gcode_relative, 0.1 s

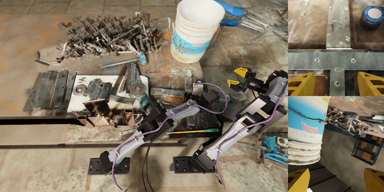R 414 -445 187, 69 67 -27, -73 62 -31, 61. L 384 -256 36, 75 -5 -66, -10 -99 -3, 47. Camera -41 41 810, 48 -1 -88, -1 -100 0

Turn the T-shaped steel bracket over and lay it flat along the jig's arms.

T1 G91 G1 X0.0 Y0.0 Z0.0 A0.0 B0.0 C0.0 S61.8
T2 G91 G1 X-5.4 Y6.6 Z17.7 A-0.3 B-0.1 C0.0 S48.0
